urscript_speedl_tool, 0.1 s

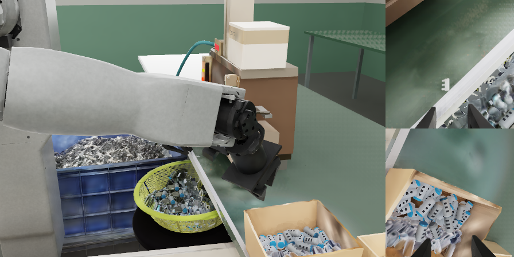R 137 370 648, 37 84 39, 59 -54 60, 32. L -18 507 1139, 74 59 -33, -50 15 -86, 25. Camera 527, 0 35 93, 100 0 0

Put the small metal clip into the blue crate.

speedl(in_tool([0.000, 0.000, 0.000, 0.00, 0.00, 0.00]), a=5) # right
rq_move(162) # right
speedl(in_tool([0.004, -0.012, 0.004, 0.02, -0.03, 0.00]), a=5) # left
rq_move(179) # left
